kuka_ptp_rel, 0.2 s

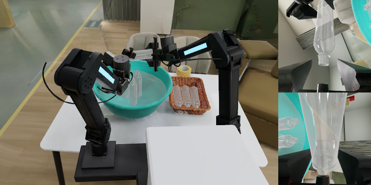R joints 29 109 72 17 -5 100, 488 34 358, 77 52 -36, 41 2 91, 49. L joints -25 76 24 54 -22 -63, 376 144 406, 100 -6 3, 6 43 -90, 55. Camera -466 128 847, 78 -5 -62, -5 -100 1

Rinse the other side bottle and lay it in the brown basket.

R: GRIP(8.1)
L: PTP_REL {A1 5.42, A2 -8.14, A3 -3.37, A4 -5.16, A5 6.22, A6 0.53}
L: GRIP(55.8)
